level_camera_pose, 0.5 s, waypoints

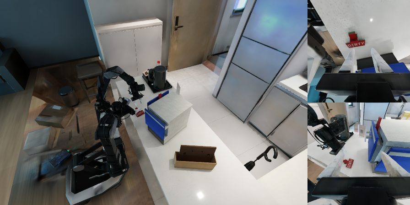R -142 795 776, 65 18 74, 75 0 -66, 101. L -144 968 965, 21 96 -20, 89 -11 44, 50. Camera 1055, 0 70 71, 100 0 0
R464699444565518574575500434101 L464742491521596480589489544050

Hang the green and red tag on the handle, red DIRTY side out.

R465699444565518573575500434101 L456745493511598484582500557050
